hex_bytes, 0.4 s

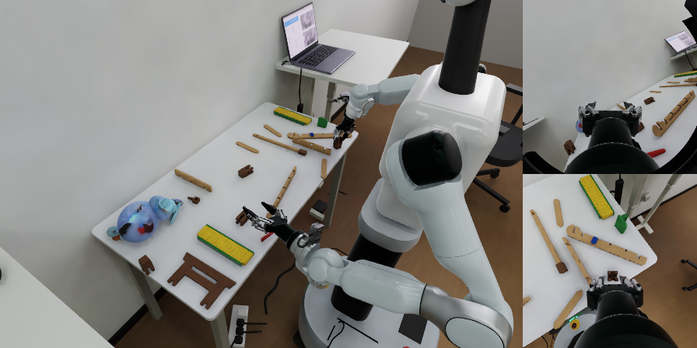R 371 919 1253, -11 97 24, 90 0 43, 49. L -28 759 689, -68 -3 73, 64 44 63, 83. Camera 962, 0 67 74, 100 0 0

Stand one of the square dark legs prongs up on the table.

7FE8128647F97FF7FB6CA800800800800800800000
